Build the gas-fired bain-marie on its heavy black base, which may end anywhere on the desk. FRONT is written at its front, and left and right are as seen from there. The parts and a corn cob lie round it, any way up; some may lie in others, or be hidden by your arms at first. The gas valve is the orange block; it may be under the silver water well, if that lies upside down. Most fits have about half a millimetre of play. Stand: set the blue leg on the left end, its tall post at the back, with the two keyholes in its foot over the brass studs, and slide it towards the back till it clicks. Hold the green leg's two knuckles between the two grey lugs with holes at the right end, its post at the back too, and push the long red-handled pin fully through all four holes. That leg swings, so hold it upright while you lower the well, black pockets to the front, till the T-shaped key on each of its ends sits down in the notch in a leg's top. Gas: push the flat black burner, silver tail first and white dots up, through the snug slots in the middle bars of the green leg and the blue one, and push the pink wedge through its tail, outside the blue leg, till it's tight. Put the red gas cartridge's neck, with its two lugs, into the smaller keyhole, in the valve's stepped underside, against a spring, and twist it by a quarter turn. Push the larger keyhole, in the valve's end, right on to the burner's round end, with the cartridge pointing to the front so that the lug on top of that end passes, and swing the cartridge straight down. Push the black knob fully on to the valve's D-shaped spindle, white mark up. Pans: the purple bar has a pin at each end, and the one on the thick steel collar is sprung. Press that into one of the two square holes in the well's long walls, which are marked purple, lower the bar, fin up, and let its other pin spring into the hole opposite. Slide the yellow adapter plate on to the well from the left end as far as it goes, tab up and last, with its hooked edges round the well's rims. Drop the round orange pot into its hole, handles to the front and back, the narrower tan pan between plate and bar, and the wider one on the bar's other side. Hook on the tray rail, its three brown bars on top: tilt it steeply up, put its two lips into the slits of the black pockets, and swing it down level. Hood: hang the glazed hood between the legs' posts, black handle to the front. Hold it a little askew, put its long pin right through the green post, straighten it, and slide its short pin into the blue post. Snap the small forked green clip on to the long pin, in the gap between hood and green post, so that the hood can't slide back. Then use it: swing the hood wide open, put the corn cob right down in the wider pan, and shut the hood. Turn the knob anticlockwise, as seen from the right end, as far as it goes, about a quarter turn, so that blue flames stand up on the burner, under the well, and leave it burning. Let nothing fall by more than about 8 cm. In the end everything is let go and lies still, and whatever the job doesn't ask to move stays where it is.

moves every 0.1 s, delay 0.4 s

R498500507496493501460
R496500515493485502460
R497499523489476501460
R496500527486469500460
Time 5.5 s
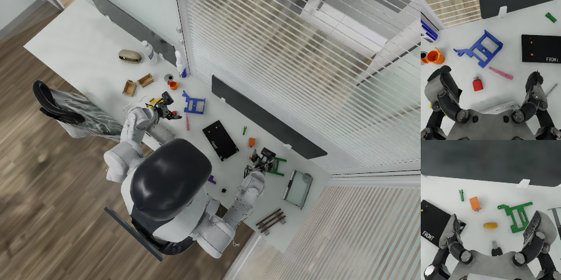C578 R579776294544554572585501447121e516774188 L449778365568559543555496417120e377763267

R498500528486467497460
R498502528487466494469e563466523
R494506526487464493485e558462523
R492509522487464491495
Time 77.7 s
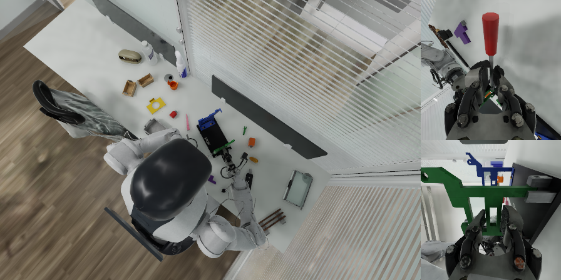C578 R520808309465501594501600499028e548759187 L483822288555569453466570563005e374761293

L500502499
hold
hold
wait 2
L502500501
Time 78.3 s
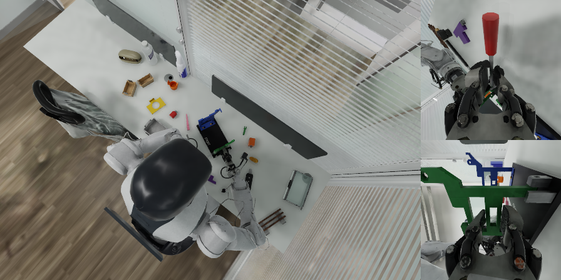C578 R520808309465501594501600499028e548759187 L483822288554569453466570563005e375762292

L505500502
L506500503
L504500503
L504500502
L505500502
L506500503
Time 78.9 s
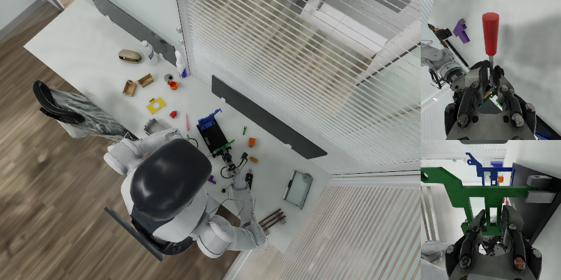C578 R520808309465501594501600499028e548759187 L484823288555569453466570563005e376762292

L504500503e506504496
L504499503e506504495
L505499503
L506500503
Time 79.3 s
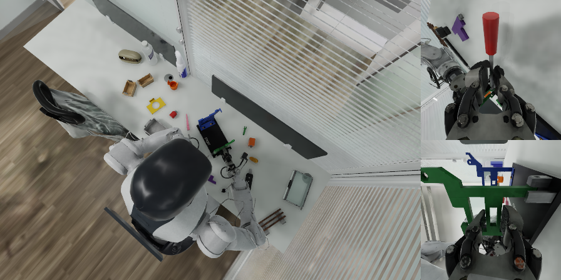C578 R520808309465501594501600499028e548759187 L486823289555569453466570563005e378763293

L505500503
L504499503
L505499503
L506500503
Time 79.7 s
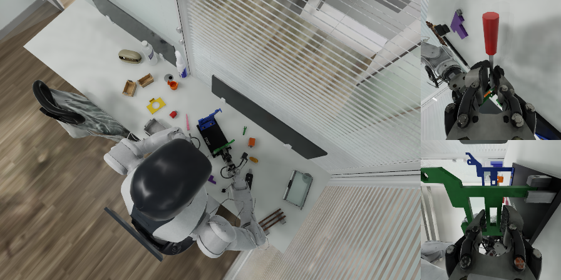C578 R520808309465501594501600499029e548759187 L488823290554569452466570563005e380764292

L504500503
L504500503
L505499503
L506499503
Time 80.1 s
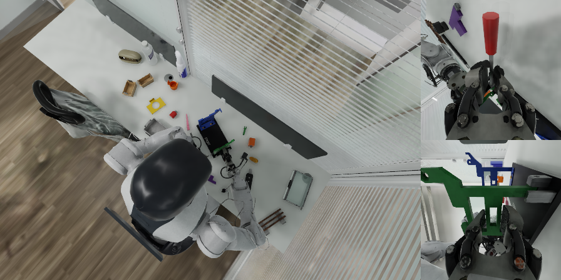C578 R520808309465501594501600499029e548759187 L489823291554569453466570563005e381765292

L504500502
L504500503
L505499503
L506499503
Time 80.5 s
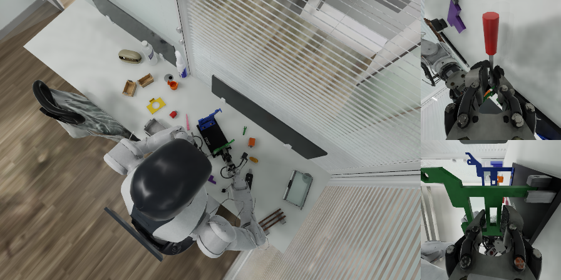C578 R520808309465501594501600499029e548759187 L491823292554569453466570563005e383765293

L504500503
L504500503
L505500503
L506500503
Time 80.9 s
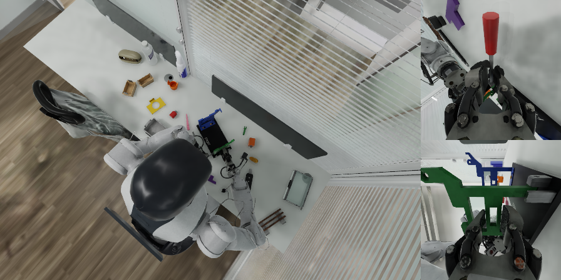C578 R520808309465501594501600499029e548759187 L493823293554569453466570563005e385766294

L504500502
L502500501
L500499501
hold
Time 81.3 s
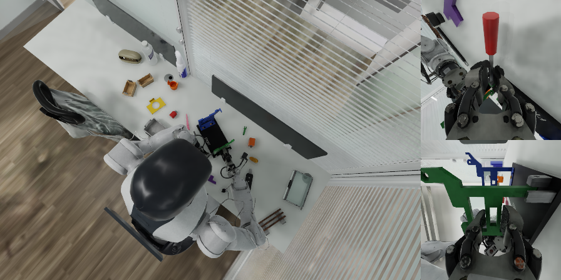C578 R520808309465501594501600499029e548759187 L495823294555569453466570563005e386766295

hold
L500500500500500500523
L500500500500500500523
L500500500500500500517
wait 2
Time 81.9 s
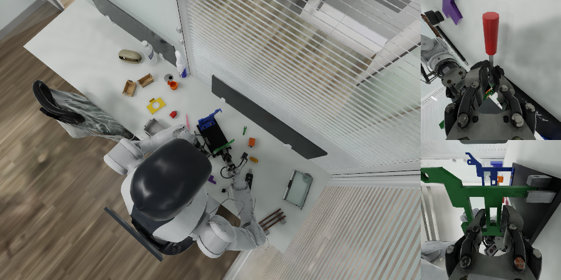C578 R520808309465501594501600499029e548759187 L495823294555569453466570563009e387767295

hold
hold
hold
hold
